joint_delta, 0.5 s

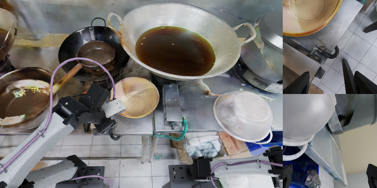R joints -98 130 58 48 -76 -93, 104 -706 82, 93 -34 -10, -4 -36 93, 90. L joints -36 61 64 -68 2 21, 184 116 223, 31 -28 -91, -83 -55 -11, 54. Camera -117 4 856, 56 -3 -83, -2 -100 3

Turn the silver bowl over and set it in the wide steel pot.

R456520357637465376500 L500500500500500500501
